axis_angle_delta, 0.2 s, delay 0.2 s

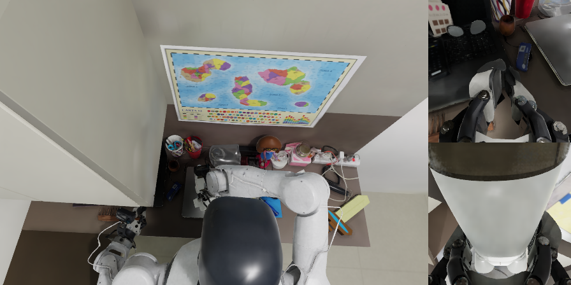R 313 72 124, -5 24 -97, 35 -91 -24, 76. L 247 342 139, 92 -28 -29, -29 -96 0, 0. Camera 68 41 1277, 41 1 -91, 6 -100 1

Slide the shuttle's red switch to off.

right position: 0.4 -1.3 1.6; rotation: 0.43 -0.18 0.88 17.6; gripper: 3.6
